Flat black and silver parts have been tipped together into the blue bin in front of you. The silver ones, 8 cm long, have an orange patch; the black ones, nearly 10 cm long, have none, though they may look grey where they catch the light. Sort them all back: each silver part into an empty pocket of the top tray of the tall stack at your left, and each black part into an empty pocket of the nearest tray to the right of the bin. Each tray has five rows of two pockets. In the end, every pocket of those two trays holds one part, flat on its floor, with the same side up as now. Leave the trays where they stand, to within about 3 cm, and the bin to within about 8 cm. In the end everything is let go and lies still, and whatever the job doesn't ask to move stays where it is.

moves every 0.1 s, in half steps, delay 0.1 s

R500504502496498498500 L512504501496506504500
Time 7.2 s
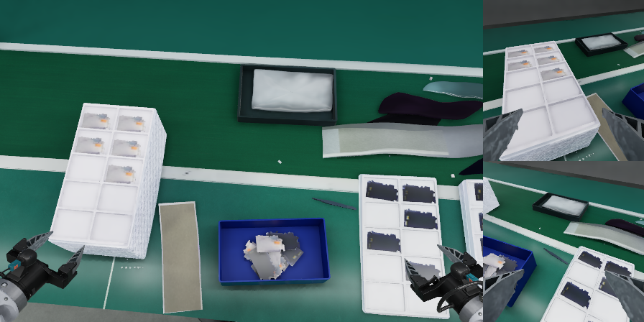C568 R591744291472558576594500535082e580713172 L394743299533556576592499460083e395702177

R500506502494494497500 L524510502495510509500
R501514506487488495500 L557522505492524519500
R501522508481482494500 L577532505488534527500
R499532512477472490500 L603540508487546529500
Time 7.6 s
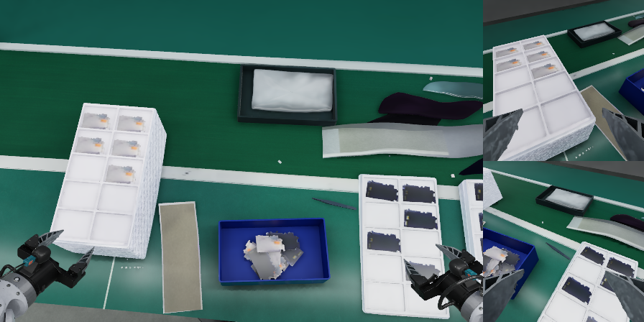C568 R591747292468565568591501542082e586710176 L403747300536565567584508447083e391699182

R499538516475466488500 L615544509489554531500
R498546520475460488500 L626548510493560533500
R496550524475456488500 L629550510495560531500
R496556526476454484500 L631552508497562530500
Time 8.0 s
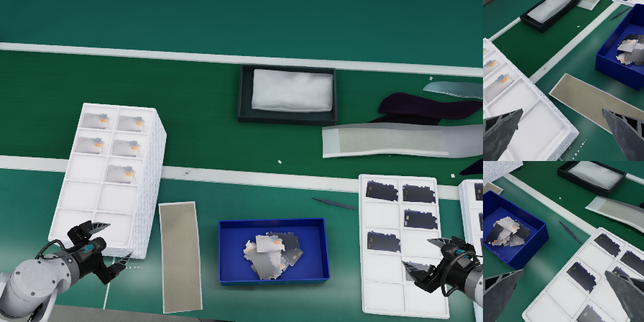C568 R591756295458579545576503565082e599703191 L426757302541578548554521419083e379696199

R497558528480452482500 L631552508501564530500
R496560526484452479500 L633552508503564530500
R496560526486452477500 L633554508503564530500
R494560525488454475500 L635554507503566530500
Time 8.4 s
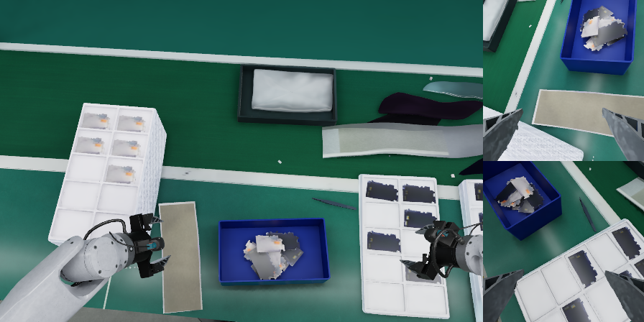C568 R592768299461589521551502586082e608700209 L450768305539587532509531405083e372699233

R494558525489456473500 L633554508503566532500
R494554523491458471500 L631556508503566534500
R494552523493458469500 L629556510503566534500
R494546519493462469500 L626556512503564536500
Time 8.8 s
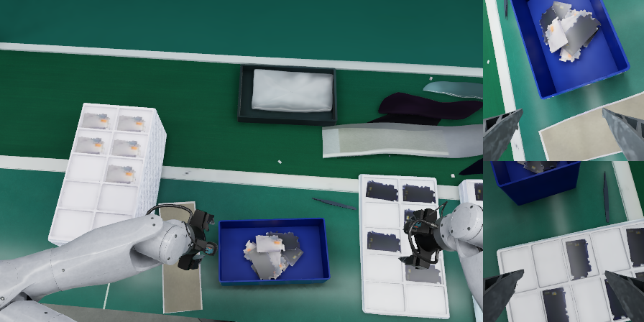C568 R593779304478597507523499597082e610700224 L475780307527595518458529414083e386705273

R492542517493466471500 L620556513504562538500
R491536513496472476500 L616558515504560538500
R491530511496476480500 L610560518503558536500
R495520507497484486500 L594558517501550532500
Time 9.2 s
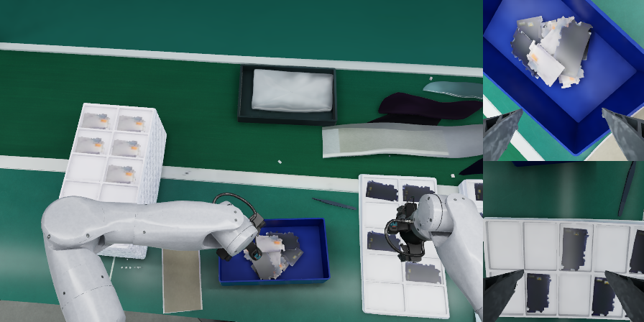C568 R593786307497600501503499600082e610701233 L498792310508599512420513441083e418705298

R492514503497488492500 L582556516501544530500
R496508500500494496500 L552546515500528520500
R496504498 L529536509501514510500
L509520505
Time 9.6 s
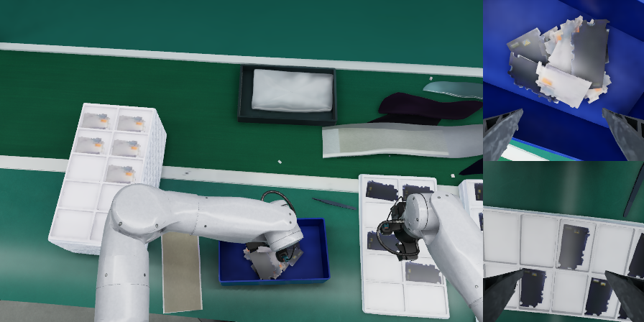C568 R592787308500600500498500600082e610701236 L509801313496599512408501460083e440706303

L504508500
hold
hold
hold
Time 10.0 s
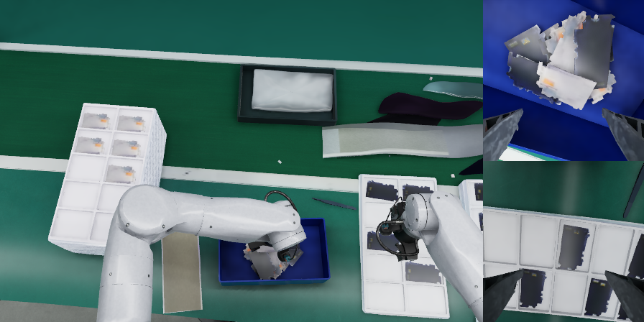C568 R592788308500600500498500600082e610701236 L510802313495599512408500461083e443707303

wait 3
L498504502498504500460
L498508504498508500460
L495516511498518502460
L493522515496528504460
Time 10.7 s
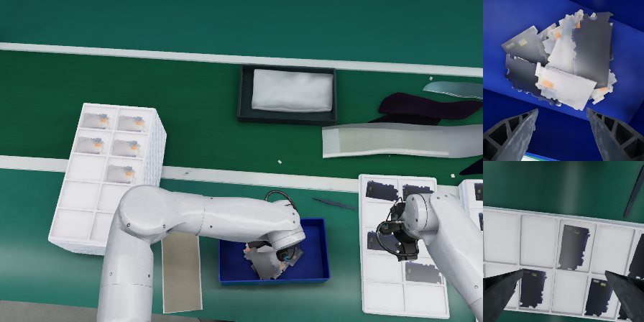C568 R592788308500600500498500600082e610701236 L510803314495599511406499466045e443707303

L492530519496532504468
L492534521496534504484
L490534517496530504500
L493530515498524502500
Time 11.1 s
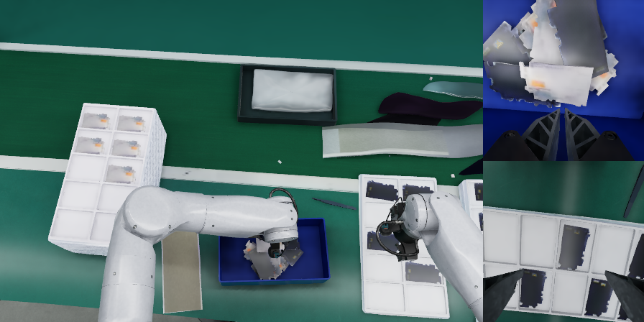C568 R592788308500600500498500600082e610701236 L508810318495599509400495492004e444708303

L497528508498512500500
L498524504
L500518502
L500514500
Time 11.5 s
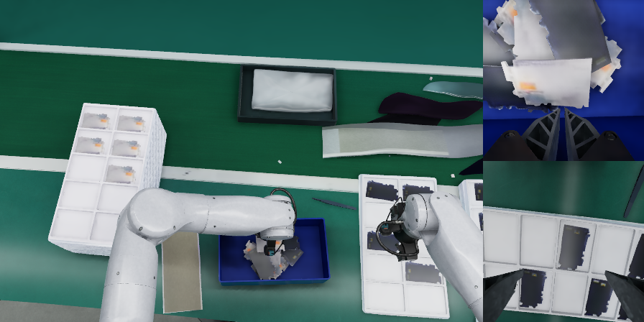C568 R592788308500600500498500600082e610701236 L507815319495600508400495497004e445710302

L500508496
L501502492
L502500484
L502500478
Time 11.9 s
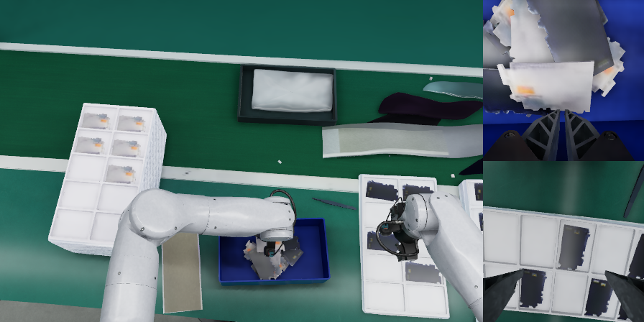C568 R592788308500600500498500600082e610701236 L508815318495600508400495497004e445711302

L502500474
L499500472
L499500472
L498500474
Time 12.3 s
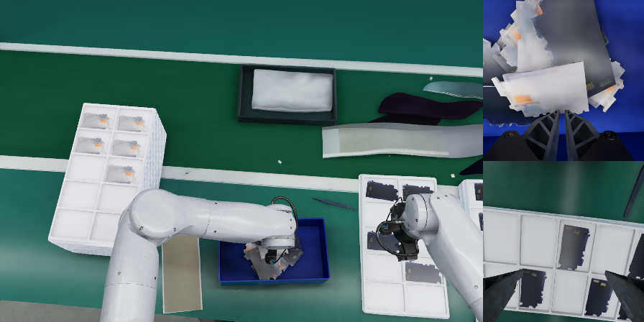C568 R592788308500600500498500600082e610701236 L508815312495600509400496497004e445711302

L496500482
L497500488
L497484494
L498468496
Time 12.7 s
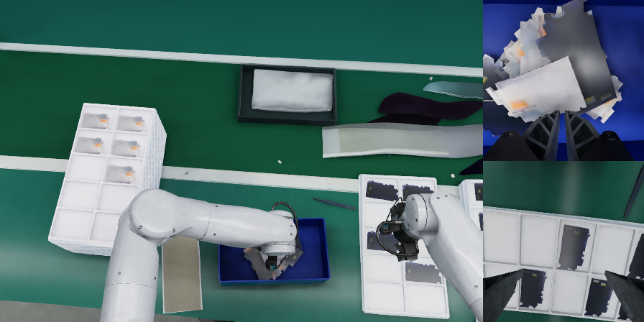C568 R592788308500600500498500600082e610701236 L508815309495600508400495498004e445710302

L504464498498524500500
L505468493492546501500
L507476491490560499540
L509480493490566497540
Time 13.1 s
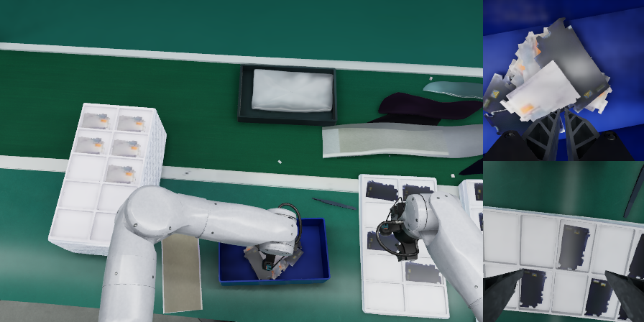C568 R592788308500600500498500600082e610701236 L509809308496600505402496521011e445706303

L507484491490568497540
L507484493491570495532
L507486491491570495519
L505488491491568493507
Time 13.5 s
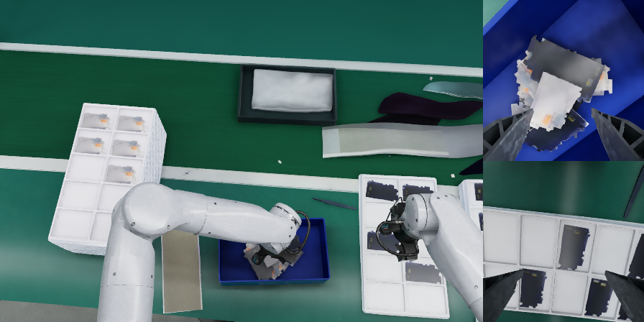C568 R592788308500600500498500600082e610701236 L512806305500600497432503573066e444702303

L507490493491558493500
L505492493491550493500e498490500
L505494493493534495500e506478499
L500494502500522498500
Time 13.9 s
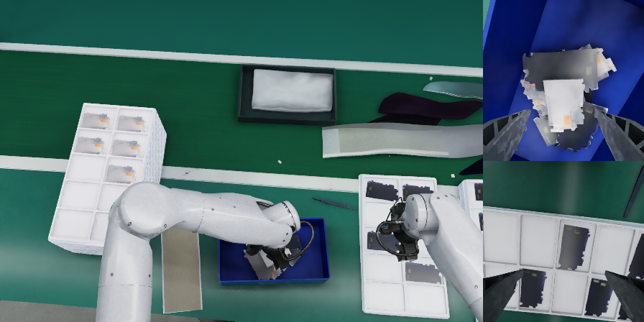C568 R592788308500600500498500600082e610701236 L513805303503599490463510592067e443701303

L502496502500510498500
Le504490500
Le504490500
L501498506
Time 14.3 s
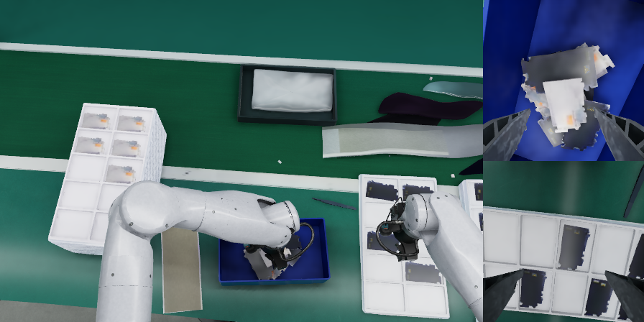C568 R592788308500600500498500600082e610701236 L513805303503599490468511594067e444699303

L500498504
hold
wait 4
L500504500504496502500
L502510500506490503500
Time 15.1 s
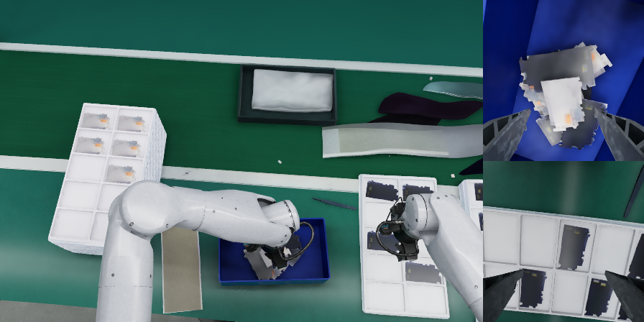C568 R592788308500600500498500600082e610701236 L513805304504600491466510593067e446698303

L504522496511484505500e542478496
L504532496515480507500e552482495
L498534500513490509500
L500532496504496504500
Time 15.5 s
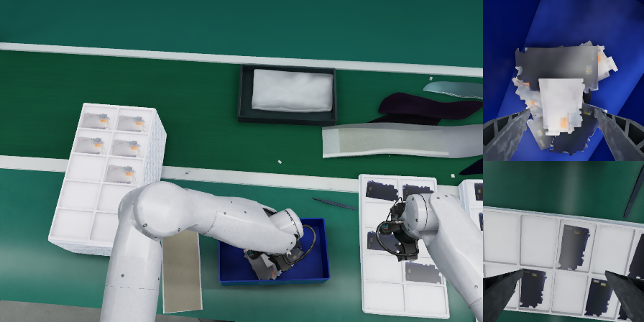C568 R592788308500600500498500600082e610701236 L514809303501600499455502589067e450697303

L500526498
L498520498
L502512498e514498497
L502506498e514494497
